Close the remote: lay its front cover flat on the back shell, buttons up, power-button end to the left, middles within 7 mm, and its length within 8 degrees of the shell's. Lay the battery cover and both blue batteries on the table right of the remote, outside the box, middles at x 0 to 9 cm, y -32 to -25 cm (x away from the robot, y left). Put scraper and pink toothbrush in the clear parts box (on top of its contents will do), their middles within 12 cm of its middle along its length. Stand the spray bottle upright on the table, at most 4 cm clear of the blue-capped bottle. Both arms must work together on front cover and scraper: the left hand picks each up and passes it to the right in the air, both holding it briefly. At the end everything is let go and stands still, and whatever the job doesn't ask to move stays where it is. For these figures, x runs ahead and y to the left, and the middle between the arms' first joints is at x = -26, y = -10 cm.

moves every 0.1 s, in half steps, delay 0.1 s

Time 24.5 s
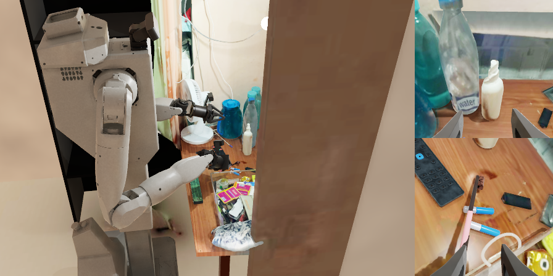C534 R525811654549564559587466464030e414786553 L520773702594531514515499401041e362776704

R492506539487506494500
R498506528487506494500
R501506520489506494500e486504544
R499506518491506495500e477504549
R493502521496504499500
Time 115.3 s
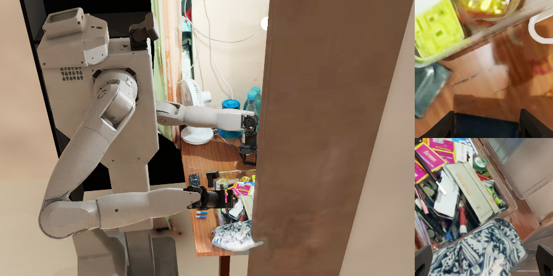C534 R521777556559558557581457460088e388735486 L553820666503595469406513530055e446776706

L468470443506494499490
L462476430506496503490e492502501
L462474424504494501490e497500506
L463472436506494501490
L468470453506492501490
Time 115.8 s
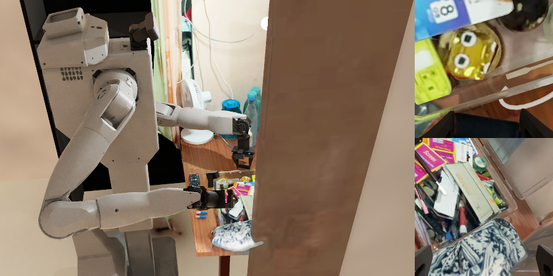C534 R521777556559558557581457460088e388735486 L543816652504597476404510525055e441778706

L465472446504492501490
L457476435502494500490e501496510
L450478428500494502490e502494514
L454476443500494502490
L470470459500492498490
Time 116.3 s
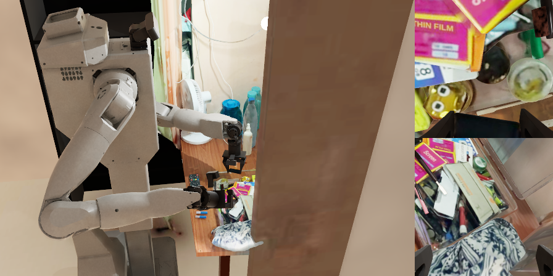C534 R521777556559558557581457460088e388735486 L531812639502598481402506518055e440778707

L459476450498492500490e503496510
L446482438498494502490e503496510
L449484446498494502490
L462482454496492499490
L455484445492492499490
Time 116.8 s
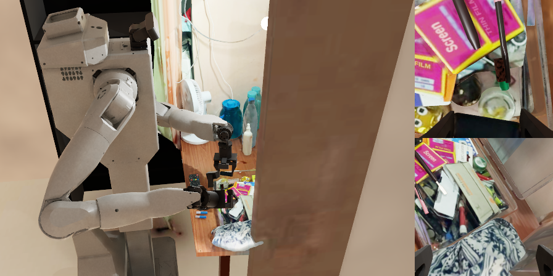C534 R521777556559558557581457460088e388735486 L521809630503598483401505511055e439778708

L443492435490494503490
L439496433490494503490e471516478
L447500436488494502490e464516473
L452500441486492500490
L452506441484490502490
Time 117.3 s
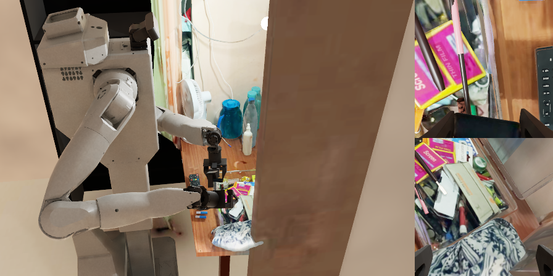C534 R521777556559558557581457460088e388735486 L509809618505597478400505502055e431782703

L448512438484492502490
L452518439481492503490e415526429
L454522439479492503490e405524418
L459530435477492503490e398518410
L453536431475494504490e408510422
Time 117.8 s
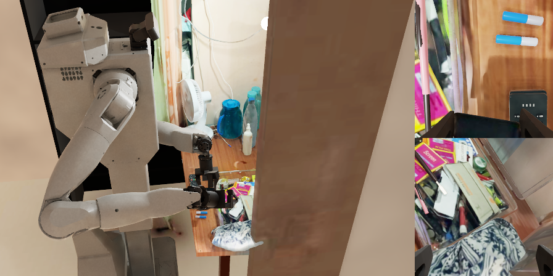C534 R521777556559558557581457460088e388735486 L500814607507594467400505492055e415786692

L467522451483496506490
Re500500500 L483502475492498503490e489500492
Re500500500 L507488493e519498519
L506502489492498497490
Re500500500 L501506490e501500504
